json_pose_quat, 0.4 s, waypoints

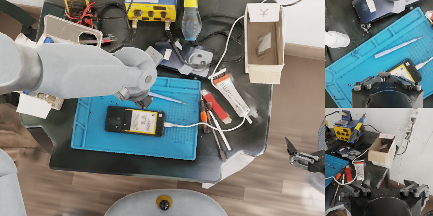R 295 -350 170, 77 20 -61, 26 -97 2, 102. L 409 67 42, 0 1 -100, -65 -76 -1, 3. Camera 149 6 1152, 21 -1 -98, -3 -100 0
{"right": {"position": [0.295, -0.350, 0.170], "rotation": [0.050, -0.889, -0.121, -0.439], "gripper": 0.102}, "left": {"position": [0.409, 0.067, 0.042], "rotation": [0.004, -0.938, 0.347, 0.000], "gripper": 0.003}}

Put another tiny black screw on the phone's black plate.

{"left": {"position": [0.379, 0.031, 0.045], "rotation": [-0.003, -0.907, 0.421, 0.000], "gripper": 0.000}}
